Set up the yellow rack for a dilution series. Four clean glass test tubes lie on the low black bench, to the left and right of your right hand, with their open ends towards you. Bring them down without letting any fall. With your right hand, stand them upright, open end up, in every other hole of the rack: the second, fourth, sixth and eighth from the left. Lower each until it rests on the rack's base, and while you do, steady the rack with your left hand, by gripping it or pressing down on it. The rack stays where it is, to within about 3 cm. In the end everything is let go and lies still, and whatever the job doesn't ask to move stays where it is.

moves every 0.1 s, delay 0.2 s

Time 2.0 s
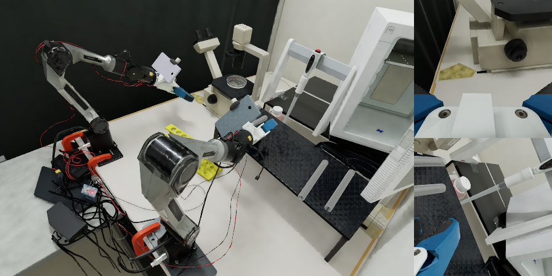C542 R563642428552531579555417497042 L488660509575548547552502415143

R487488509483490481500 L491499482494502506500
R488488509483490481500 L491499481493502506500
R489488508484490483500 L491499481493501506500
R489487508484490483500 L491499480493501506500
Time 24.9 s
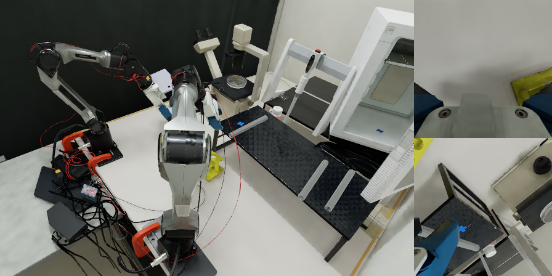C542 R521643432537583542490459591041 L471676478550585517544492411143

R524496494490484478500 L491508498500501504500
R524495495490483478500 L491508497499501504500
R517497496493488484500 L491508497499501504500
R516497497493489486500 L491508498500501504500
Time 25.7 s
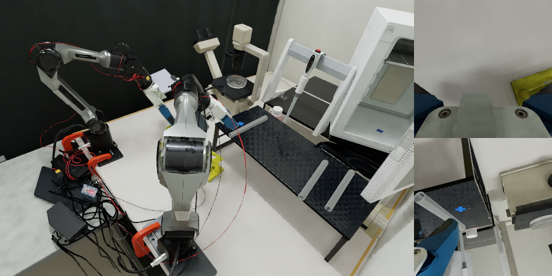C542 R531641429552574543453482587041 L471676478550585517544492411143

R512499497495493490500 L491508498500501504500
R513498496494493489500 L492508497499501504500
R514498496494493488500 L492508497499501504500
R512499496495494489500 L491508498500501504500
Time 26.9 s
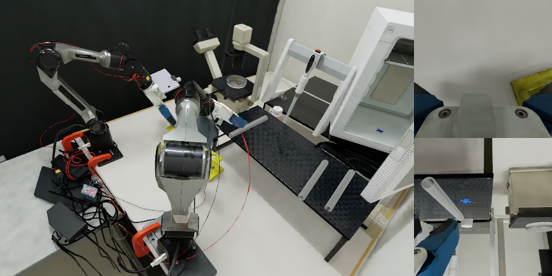C542 R537639428558568545440498580041 L471676478550585517544492411143

L491508498500501504500
L491508498499501504500
L492508497499501504500
L492508498500501504500
L491508498500501504500
R503507501499500501500 L491508498499501504500
R506514503498500502500 L491508497499501504500
R507521505497500503500 L491508498500501504500
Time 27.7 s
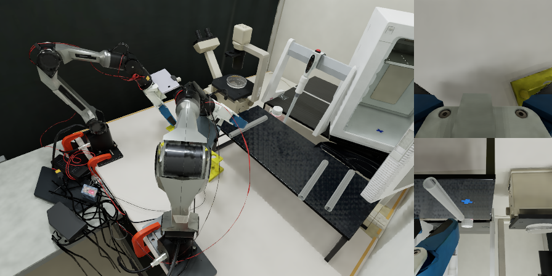C542 R538639428559568545440499580041 L471676478550585517544492411143

R505527507497499504500 L491508498500501504500
R502528506497499504500 L492508497499501504500
R500525506498499503500 L491508498499501504500
R499521505 L491508498500501504500
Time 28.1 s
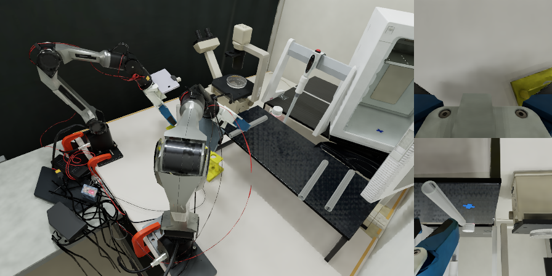C542 R541644429558569544440500580041 L471676478550585517544492411143

R499518504 L491508498500501504500
R500514503 L491508498499501504500
R501512503 L492508498499501504500
R500509503 L491508498500501504500
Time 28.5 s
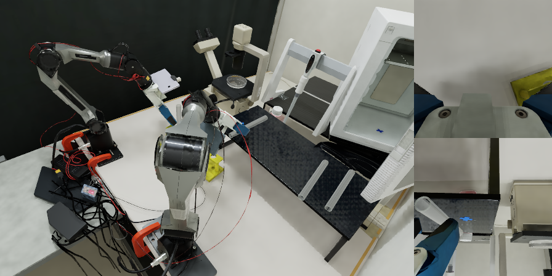C542 R541649430556571543439500579041 L471676478550585517544492411143

R500507502 L492508498500501504500
R499505502500501501493 L492508497499501504500
R499505502500501501493 L491508497499501504500
R499505501 L491508498500501504500
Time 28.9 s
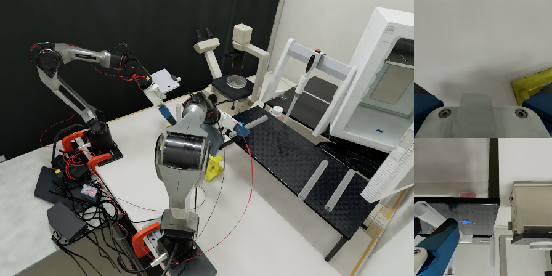C542 R541651430556570543439500579039 L471676478550585517544492411143

R499505501 L491508498500501504500
R499504501 L492508497499501504500
R499502501 L492508497499501504500
R499501501500500500465 L491508498500501504500
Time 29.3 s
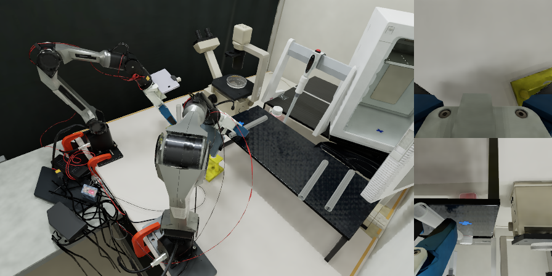C542 R541652430556571543440499580035 L471676478550585517544492411143

R499501501500500500465 L491508498500501504500
R500501500500500500481 L492508498499501504500
R500500500499500500483 L492508497499501504500
R500500500499500500483 L491508498500501504500
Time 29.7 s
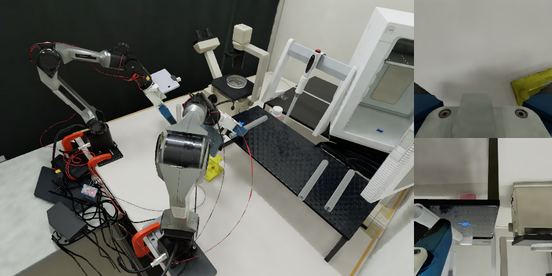C542 R541652430556571543440499580017 L471676478550585517544492411143

R500500500499500500483 L491508498500501504500
R500498500 L492508498499501504500
R500496499 L492508498499501504500
R500491499 L491508498500501504500
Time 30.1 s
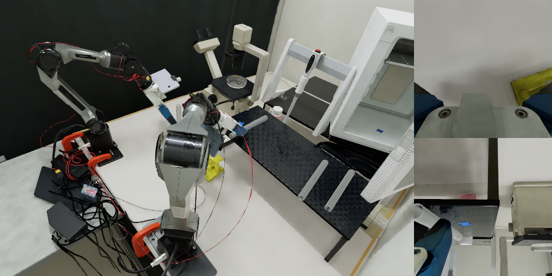C542 R541652430556571543440500580017 L471676478550585517544492411143

R500487499 L491508498500501504500
R500488499 L492508498500501504500
R500491499 L492508498500501504500
R500493499 L492508498499501504500
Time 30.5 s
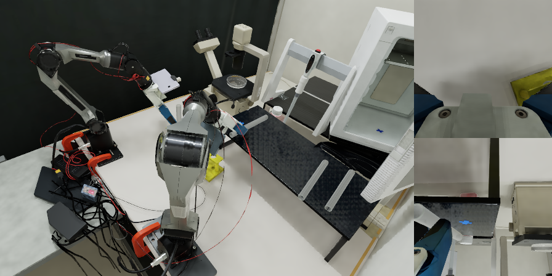C542 R542651430556571542440501580017 L471676478550585517544492411143

R500494500 L491508497499501504500
R500493500 L491508498500502504500
R500493500 L491508498500501504500
R500494500 L491508498500501504500
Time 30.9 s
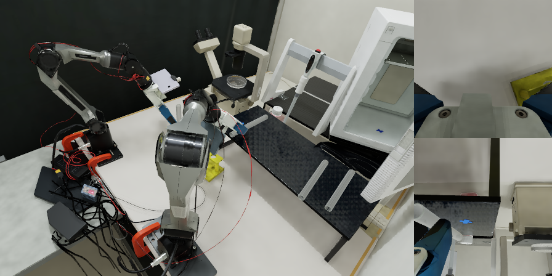C542 R542650430556572541440501580017 L471676478550585517544492411143

R500496500 L492508497499501504500
R500497500 L492508498499501504500
R500498500 L491508498500501504500
L491508498500501504500
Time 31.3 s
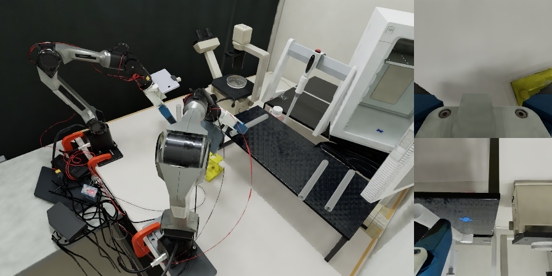C542 R542649430556572542440500580017 L471676478550585517544492411143

L491508498499501504500
L492508498499501504500
L491508498500502504500
R496495499502502503490 L491508497500502504500
R492491498504505506490 L491508498500501504500
R485488497507509511490 L491508498500501504500
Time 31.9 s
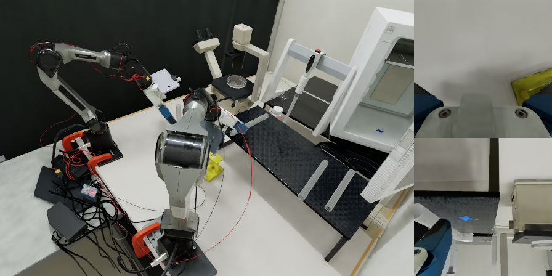C542 R542649430556572542441500580017 L471676478550585517544492411143

R480488497509512515490 L492508497499501504500
R477488497511514518490 L492508497499501504500
R476489497511514519490 L491508498500501504500
R475489498510514519490 L491508498500501504500
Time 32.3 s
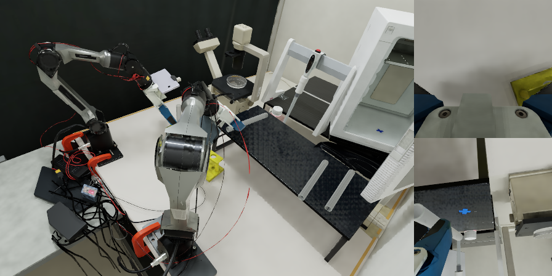C542 R537645429552574542449488585017 L471676478550585517544492411143

R475488498510514519490 L492508498499501504500
R476488498510514519490 L492508497499501504500
R476488498510514519490 L491508498500501504500
R476487498510514519490 L491508498500501504500
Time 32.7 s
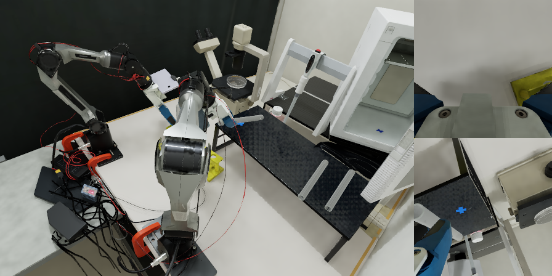C542 R530640429544579544468468589017 L471676478550585517544492411143

R476487498510514519490 L492508498499501504500
R476487498510514519490 L492508498499501504500
R476487499510514519490 L491508498500501504500
R476487499509514519490 L491508498500501504500
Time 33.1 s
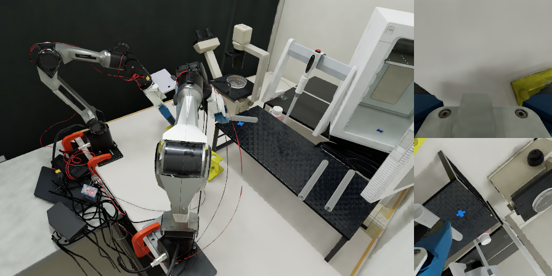C542 R523635428535581547490453588017 L471676478550585517544492411143

R477487500509514519490 L491508498499501504500
R477487500509514519490 L492508498499501504500
R477487500509514519490 L491508498500501504500
R477486500509515520490 L492508497500502504500
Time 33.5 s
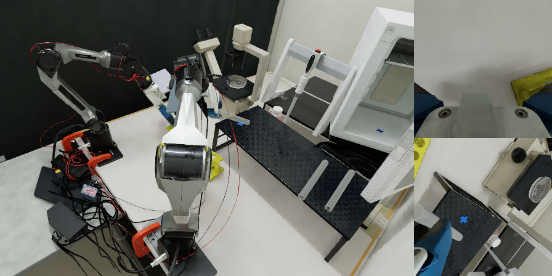C542 R515629428526582552518443581017 L471676478550585517544492411143

R477486500509515520490 L492508497499501504500
R478487501508515520490 L491508498500501504500
R479487501508514520490 L491508498500501504500
R479489502507514520490 L492508497499501504500
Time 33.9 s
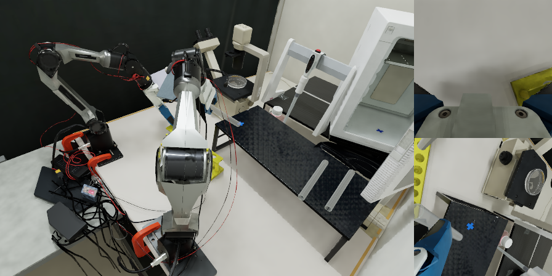C542 R509625428519581556539441571017 L471676478550585517544492411143

R479491503507514520490 L491508498499501504500
R481495504506515521490 L491508498500501504500
R482497505506515521490 L492508498500501504500
R484501508505515521490 L491508497499501504500
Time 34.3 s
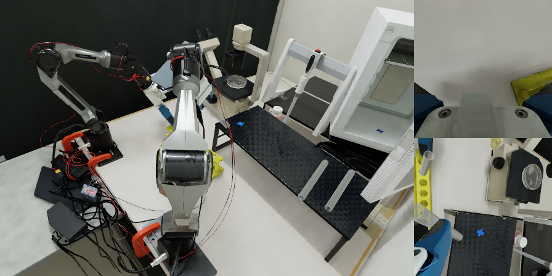C542 R503621429512579560562447557017 L471676478550585517544492411143

R485503510505515521490 L492508497499501504500
R487506513505515521490 L491508498500501504500
R488511515504516521490 L491508498500501504500
R490516515503516521490 L492508498499501504500
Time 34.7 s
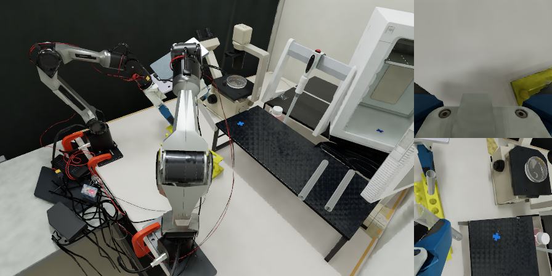C542 R498620430506578563581459543017 L471676478550585517544492411143

R491519516502516522490 L492508497499501504500
R491521517502516522490 L491508498500502504500
R492521517502514520490 L491508498500501504500
R493518514501511515490 L491508498500501504500
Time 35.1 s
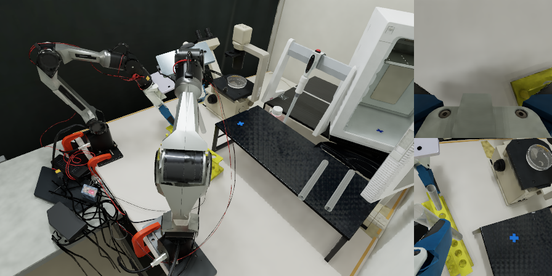C542 R496623433500575566594477526017 L471676478550585517544492411143

R495517512500508512490 L492508498499501504500
R497516510500507510490 L491508497499501504500
R498516509500506508490 L491508498500501504500
R498516508500505508490 L491508498500501504500
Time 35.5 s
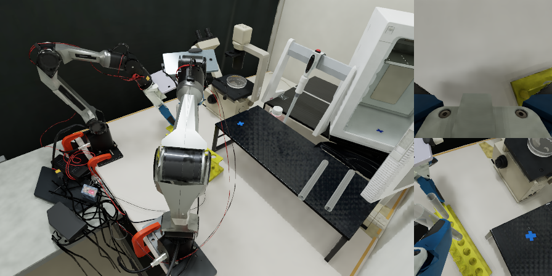C542 R494627436497574567598491515017 L471676478550585517544492411143

R498516508500505508490 L492508498499501504500
R497516508500505508490 L492508498499501504500
R497514508500505506490 L491508498500501504500
R498510507500504505490 L491508498500501504500
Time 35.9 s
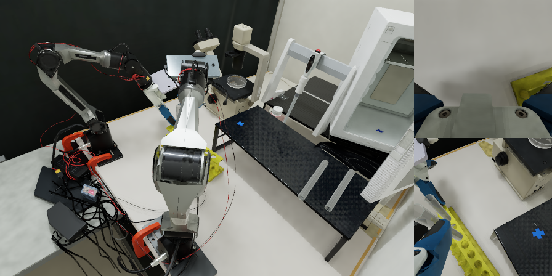C542 R493630437495573568599497511017 L471676478550585517544492411143

R499508505500503503490 L492508497499501504500
R500508505 L492508498500501504500
R499508504 L491508498500501504500
R499507504 L492508497499501504500
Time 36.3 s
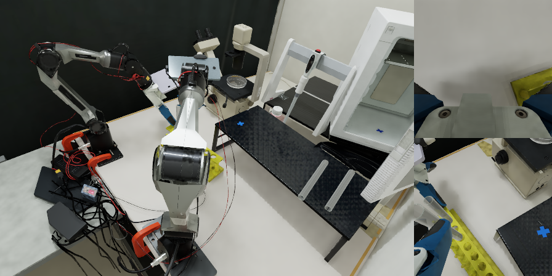C542 R493632438495573568600500508017 L471676478550585517544492411143

R500506503 L492508497499501504500
R501504502 L491508498500501504500
R500502501 L491508498500501504500
L492508497499501504500
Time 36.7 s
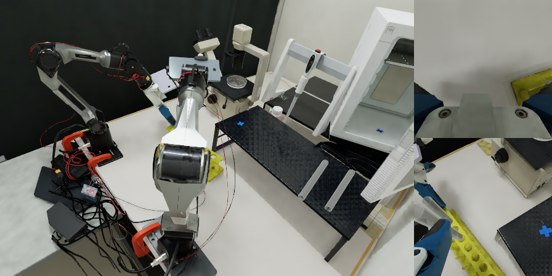C542 R493633439494573568600502506017 L471676478550585517544492411143

L492508498499501504500
L491508498500501504500
L491508498500501504500
L491508497499501504500
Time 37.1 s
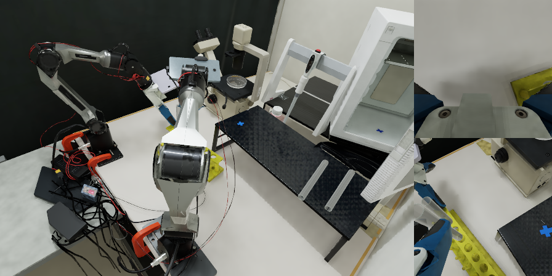C542 R493633439494573568600502506017 L471676478550585517544492411143

R501502499 L491508498499501504500
R501504498 L492508498500501504500
R501506497 L491508498500502504500
R501506498500499499490 L491508497499501504500
R500505499 L491508498500501504500
R500503499 L492508498500501504500
R500503499 L492508497499501504500
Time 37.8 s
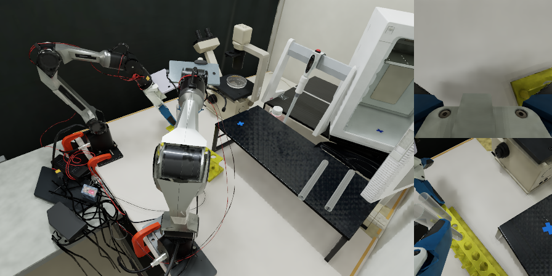C542 R493637439494574567600502506017 L471676478550585517544492411143

R500504498 L492508497499501504500
R500505498 L491508498500501504500
R500504498 L491508498500501504500
R500509499 L492508498499501504500
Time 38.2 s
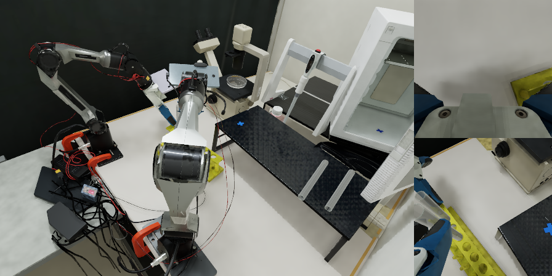C542 R493639439494574568600502506017 L471676478550585517544492411143

R500513499 L492508498499501504500
R500518499 L491508498500501504500
R500519499 L492508498500502504500
R501513499 L492508498499501504500
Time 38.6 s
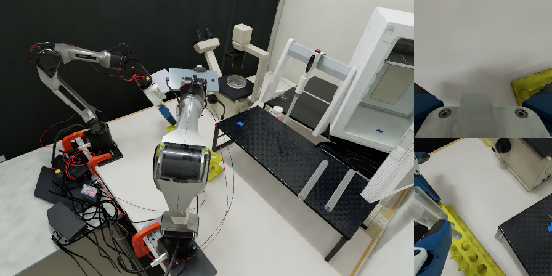C542 R493644439495574567600502506017 L471676478550585517544492411143

R501510500 L491508498500501504500
R501509500 L491508498500501504500
R500509500 L492508498499501504500
R500506500 L492508498499501504500
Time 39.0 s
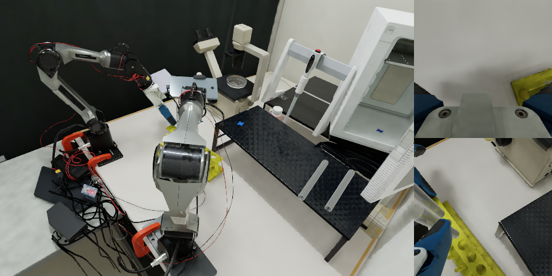C542 R493650439495574567600501506017 L471676478550585517544492411143

R500505500 L491508498500501504500
R500505501 L491508498500501504500
R500506501 L492508498499501504500
R500507500 L492508498499501504500
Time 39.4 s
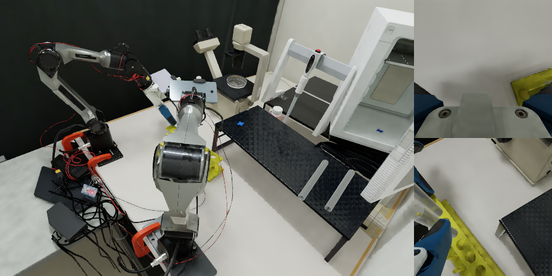C542 R493653439495574568600501506017 L471676478550585517544492411143

R500506500 L491508498500502504500
R500506500 L492508498500501504500
R500506499 L492508498500501504500
R499506499 L492508498499501504500
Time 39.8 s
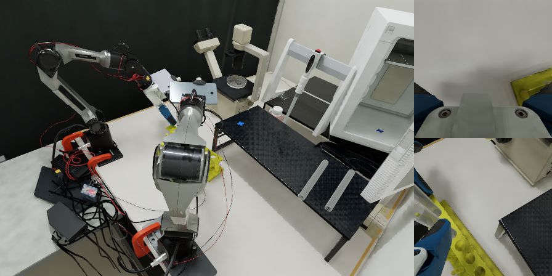C542 R493653439495572569600501506017 L471676478550585517544492411143

R499506498 L492508498499501504500
R499506498 L492508498500501504500
R499506498 L492508498500502504500
R499505498 L492508498499501504500
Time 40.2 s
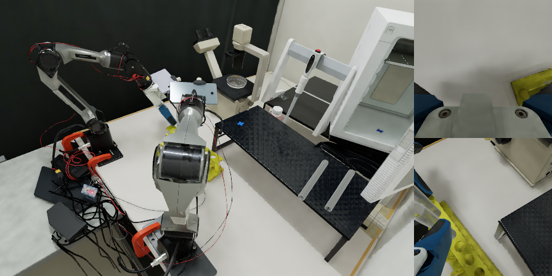C542 R493653439495572569600501506017 L471676478550585517544492411143

R499505497 L492508498500501504500
R499505498 L492508498500501504500
R499505498 L492508497499501504500
R499504498 L492508498499501504500
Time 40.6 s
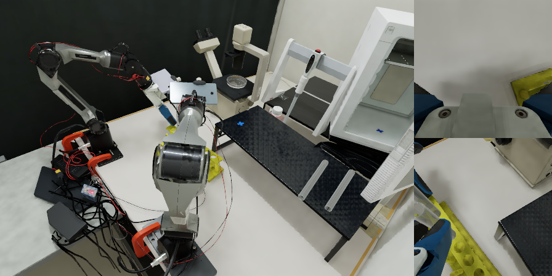C542 R493653439495572569600500507017 L471676478550585517544492411143

R500504498 L492508498500502504500
R500504498 L492508498500502504500
R499504498 L492508498500501504500
R500504498 L492508498500502504500
R500503498 L492508497499501504500
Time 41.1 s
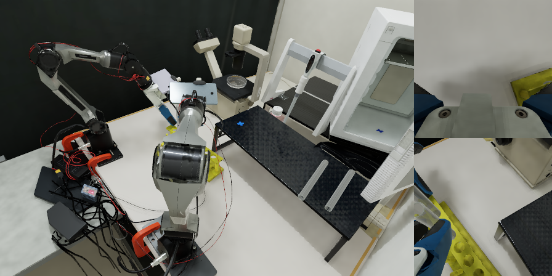C542 R493654439495572569600500507017 L471676478550585517544492411143

R500503498 L492508498500501504500
R500503498 L492508498500502504500
R500503498 L492508498499501504500
R500503498 L492508498500502504500
R500503498 L492508498500502504500
R500503498 L492508498500501504500
R500502498 L492508498500502504500
R500502498 L492508497499501504500
R499502498 L492508498500502504500
R500502499 L492508498500502504500
R499502499 L492508498500501504500
R500502499 L492508498500501504500
R500502499 L492508498499501504500
R499502499499500500525 L492508498499501504500
R500502499499500500525 L492508498500502504500
R500501499500500500519 L492508498500502504500
R501484508505500499500 L492508498500502504500
R501475514509500499500 L492508498500502504500
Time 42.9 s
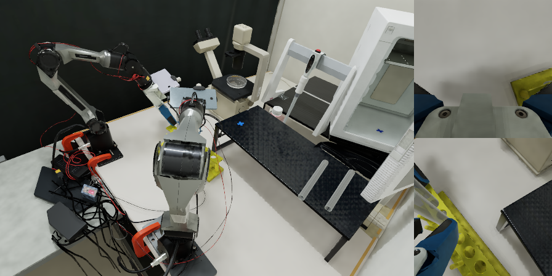C542 R493660436494577563600502507039 L471676478550585517544492411143

R502476513508500499500 L492508498500502504500
R502480511507500499500 L492508498499501504500
R502483503505500499500 L492508498500501504500
R502487496 L492508498500502504500
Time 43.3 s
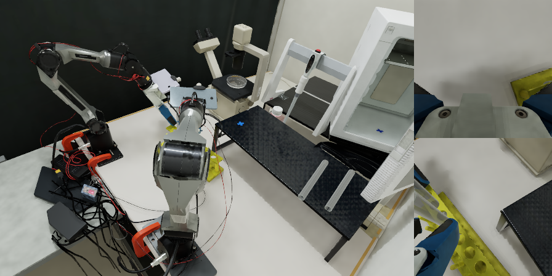C542 R493658437494575566600502506041 L471676478550585517544492411143

R506486485500498497500 L492508498499501504500
R510486475497496494500 L492508498500502504500
R517490469494491489500 L492508498500502504500
R522495467493487486500 L492508498500501504500
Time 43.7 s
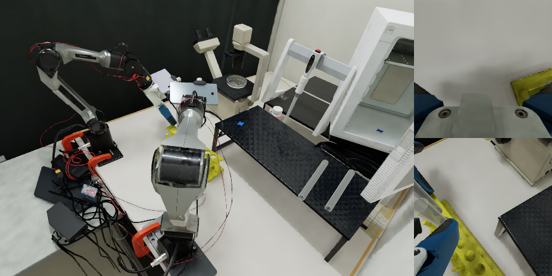C542 R494652437495572569600500507041 L471676478550585517544492411143

R524499467492484483500 L492508498500502504500
R524501468492483483500 L492508498499501504500
R525501469492483483500 L492508498499502504500
R526501470492483483500 L492508498500502504500
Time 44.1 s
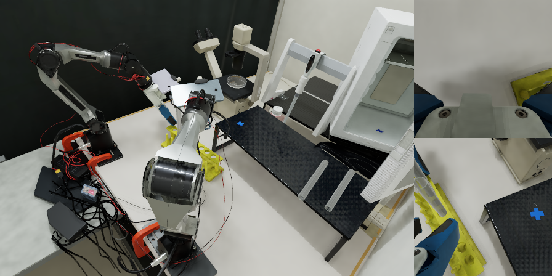C542 R502648427498576565597485520041 L471676478550585517544492411143

R527500471492483482500 L492508497500502504500
R527500471492483482500 L492508497499501504500
R527499470492482483500 L492508498499501504500
R528499470492482483500 L492507498500501504500
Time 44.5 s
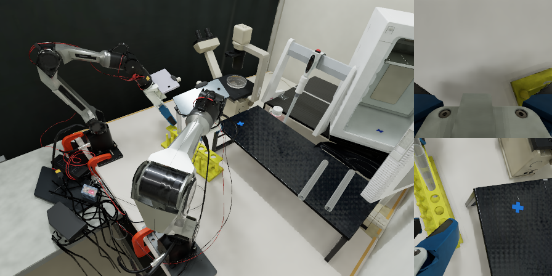C542 R511647418503581559587469538041 L471676478550585517544492411143

R527499471492482483500 L492507498500501504500
R527499472492482483500 L492508498499501504500
R527499472492482483500 L492508498499501504500
R526499472492482484500 L492507498500501504500
